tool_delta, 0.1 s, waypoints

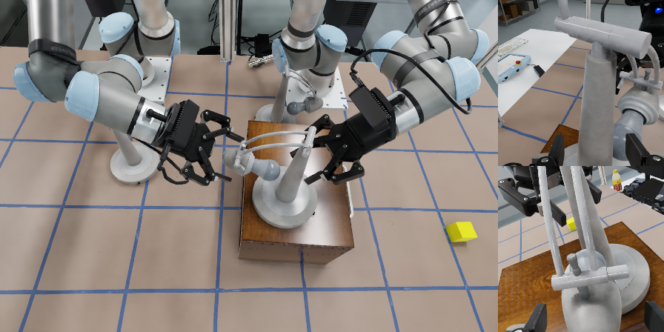R 7 507 305, 86 49 -10, -26 28 -92, 88. L 137 466 269, -81 50 -32, -36 0 93, 60. Camera 825, 6 87 50, 100 -7 0

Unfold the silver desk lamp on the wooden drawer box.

R500499512499500500500 L500501510500499500501
